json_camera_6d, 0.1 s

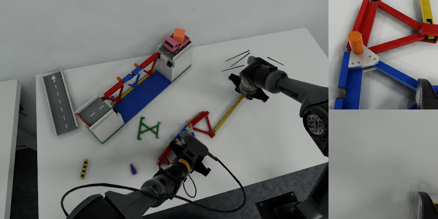R 300 -63 816, 23 16 96, 76 59 -28, 17. L 113 127 735, 51 -27 82, 76 59 -28, 20. Camera 740, 0 -43 -90
{"right": {"position": [0.300, -0.063, 0.816], "rotation": [0.608, -0.793, -0.020, 0.758, 0.588, -0.281], "gripper": 0.017}, "left": {"position": [0.113, 0.127, 0.735], "rotation": [0.401, -0.764, -0.506, 0.761, 0.585, -0.281], "gripper": 0.020}}

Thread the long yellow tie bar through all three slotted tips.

{"right": {"position": [0.278, -0.043, 0.814], "rotation": [0.609, -0.793, 0.014, 0.764, 0.582, -0.278], "gripper": 0.003}, "left": {"position": [0.115, 0.126, 0.736], "rotation": [0.403, -0.763, -0.505, 0.759, 0.587, -0.283], "gripper": 0.008}}
